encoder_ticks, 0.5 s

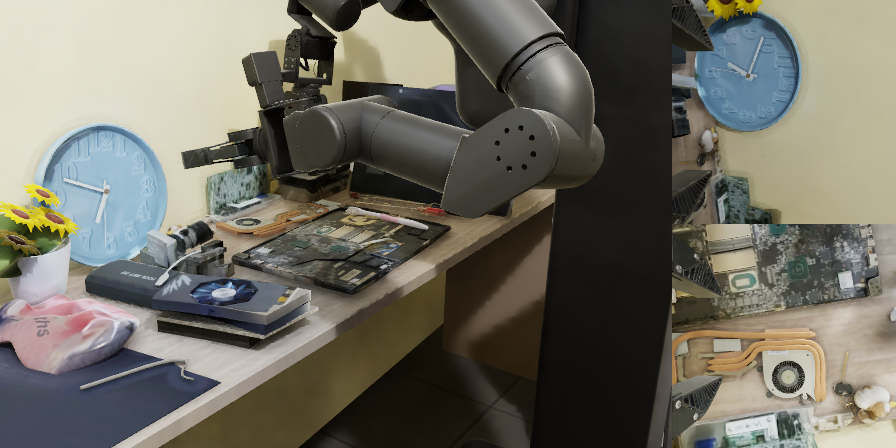R joints -93 -30 108 -99 -58 59 27, 450 -76 108, 1 14 -99, 99 -10 0, 78. L joints 47 13 6 -147 12 23 -1, 368 228 216, 95 -13 -27, -14 -99 0, 108. Camera -475 995 499, 58 -75 -33, -79 -61 0
994,1703,3272,924,1386,2724,2350,78,2579,2196,2114,371,2186,2304,2037,108

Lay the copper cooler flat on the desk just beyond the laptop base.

done
